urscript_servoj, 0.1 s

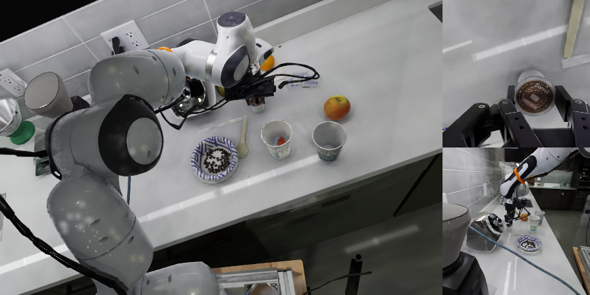R joints 11 31 -33 -108 21 133 -27, 595 -216 55, 1 -1 -100, 9 100 -1, 48. Camera -46 -298 925, 48 20 -85, -5 -97 -26
servoj([0.1840, 0.5331, -0.5760, -1.8893, 0.3712, 2.3260, -0.4727])
rq_move(117)

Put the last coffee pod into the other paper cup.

servoj([0.1656, 0.5517, -0.5634, -1.8659, 0.3789, 2.3141, -0.4790])
rq_move(135)
